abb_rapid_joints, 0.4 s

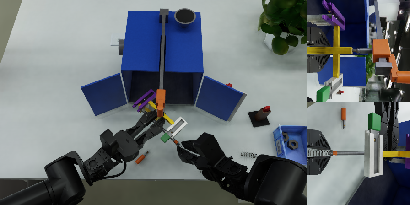R joints -7 -43 21 -137 -54 66 -11, 413 -78 60, 51 48 -71, 70 -71 2, 15. L joints -38 51 -76 -104 47 -17 11, 492 -2 136, 70 -71 -7, -71 -70 -1, 14. Camera 159 4 871, 46 2 -89, 1 -100 -1
T_ROB_R: MoveAbsJ [-7.4,-43.0,21.4,-136.6,-54.1,66.3,-10.6], vmax, fine, tool0;
T_ROB_R: g_MoveTo 14.8;
T_ROB_L: MoveAbsJ [-38.1,51.4,-75.7,-104.2,47.0,-17.3,11.4], vmax, fine, tool0;
T_ROB_L: g_MoveTo 14.2;

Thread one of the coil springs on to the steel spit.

T_ROB_R: MoveAbsJ [-9.9,-41.0,22.9,-134.9,-53.7,67.5,-11.0], vmax, fine, tool0;
T_ROB_R: g_MoveTo 0.0;
T_ROB_L: g_MoveTo 0.0;
